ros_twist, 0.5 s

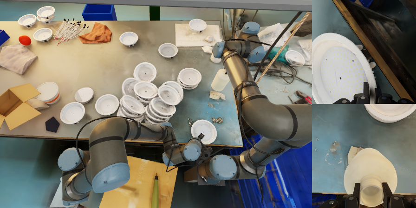R 583 -479 250, -1 0 -100, 100 0 -1, 34. L 177 -312 35, 41 -32 -85, -65 55 -52, 10. Camera -107 -49 1074, 46 2 -89, 5 -100 1

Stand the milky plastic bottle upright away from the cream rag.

right_twist: {linear: {x: -0.279, y: -0.035, z: 0.005}, angular: {x: 0.00, y: 0.00, z: 0.00}}
right_gripper: {position: 0.000}
left_twist: {linear: {x: 0.000, y: 0.000, z: 0.000}, angular: {x: 0.00, y: 0.00, z: -0.01}}
left_gripper: {position: 0.032}
